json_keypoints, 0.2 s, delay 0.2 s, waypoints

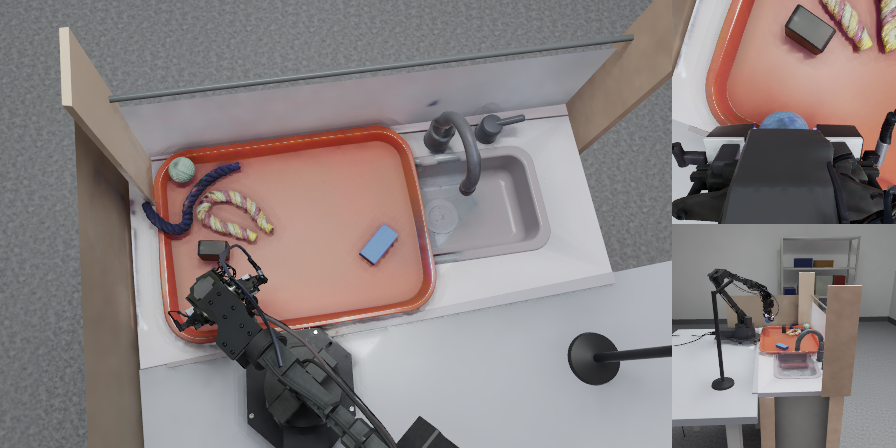R 116 101 161, 16 10 -98, 48 -88 -1, 36. Camera 0 1 947, 26 -7 -96, -7 -100 5
{"arm": {"points": [96.2, 88.2, 279.0, 102.1, 125.3, 161.6, 129.2, 76.2, 160.9]}}

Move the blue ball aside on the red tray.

{"arm": {"points": [138.5, 39.8, 267.8, 152.3, 60.4, 150.0, 162.2, 43.0, 149.8]}}
